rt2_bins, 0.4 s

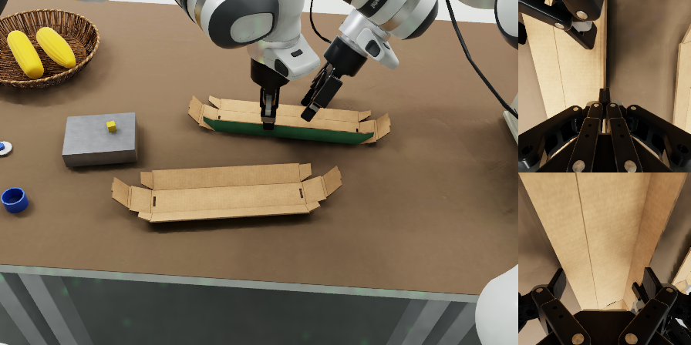R 542 -116 25, -31 51 -80, -91 7 40, 88. L 493 -44 34, -2 -1 -100, -100 5 2, 3. Camera -246 -17 721, 66 -1 -75, 3 -100 4

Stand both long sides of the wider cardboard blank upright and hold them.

0 126 128 132 128 129 128 0 128 128 128 128 128 128 254
